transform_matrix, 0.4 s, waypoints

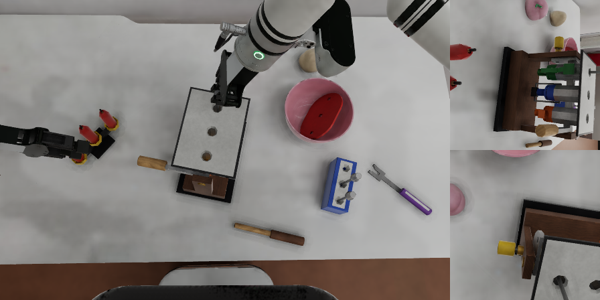R 396 -3 244, 0 34 -94, -100 -1 0, 12. L 305 226 228, -2 -84 -54, -1 -54 84, 39. Camera 149 3 782, 27 -3 -96, -1 -100 3
right matrix: 0.008 -1.000 -0.002 0.396 -0.942 -0.008 0.335 -0.003 -0.335 -0.001 -0.942 0.244; gripper: 0.012
left matrix: 1.000 -0.011 -0.022 0.305 -0.024 -0.540 -0.841 0.226 -0.003 0.842 -0.540 0.228; gripper: 0.039

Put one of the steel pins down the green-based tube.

right matrix: 0.008 -1.000 -0.003 0.396 -0.941 -0.009 0.337 -0.002 -0.337 0.000 -0.941 0.226; gripper: 0.000
left matrix: 1.000 -0.011 -0.023 0.305 -0.025 -0.541 -0.841 0.226 -0.003 0.841 -0.541 0.228; gripper: 0.038
